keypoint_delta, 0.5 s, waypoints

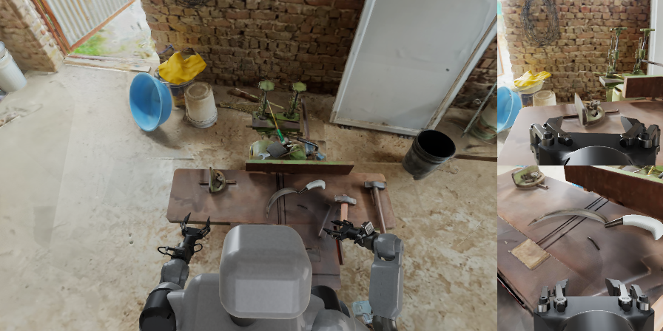R 391 1257 489, -51 69 52, 75 5 66, 58. L -204 1198 512, 18 26 95, 98 -1 -18, 89. Camera 1350, 1 84 55, 100 -1 0

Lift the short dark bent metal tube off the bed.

R448556656508517442448510451
